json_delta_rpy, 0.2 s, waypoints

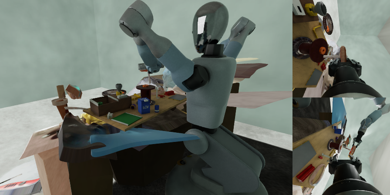R 358 -269 843, 59 77 -24, -4 32 95, 65. L 484 -53 903, 70 -68 -20, 21 -8 97, 26. Camera -327 901 1052, 63 -72 -29, -75 -66 -1

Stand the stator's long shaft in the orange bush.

{"right": {"rotation": {"roll": -0.1, "pitch": 0.1, "yaw": 0.0}, "grip": 0.63}, "left": {"position": {"x": 6.4, "y": 11.3, "z": 11.2}, "rotation": {"roll": -2.5, "pitch": -6.4, "yaw": -0.5}, "grip": 0.00}}
